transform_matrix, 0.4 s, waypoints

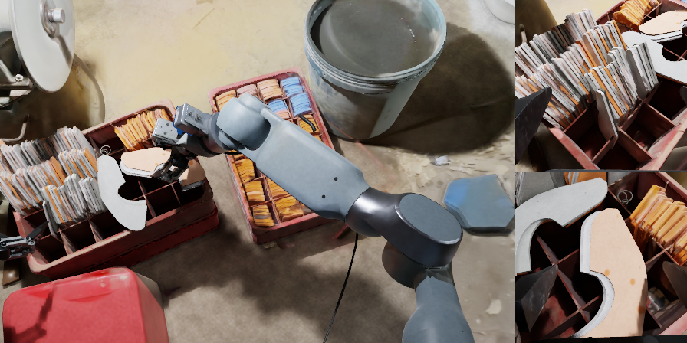R 572 221 300, 9 66 -74, 99 -14 -1, 91. L 424 447 382, 75 -30 -59, -38 -92 -1, 101. Camera 135 2 1330, 36 0 -93, 0 -100 0
right matrix: 0.111 0.989 0.093 0.572 0.734 -0.145 0.663 0.221 0.670 -0.006 -0.743 0.300; gripper: 0.091
left matrix: 0.537 -0.383 0.751 0.424 -0.236 -0.924 -0.302 0.447 0.810 -0.015 -0.586 0.382; gripper: 0.101

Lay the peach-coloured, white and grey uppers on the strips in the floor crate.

right matrix: 0.111 0.989 0.096 0.579 0.737 -0.147 0.659 0.230 0.666 -0.002 -0.746 0.261; gripper: 0.090
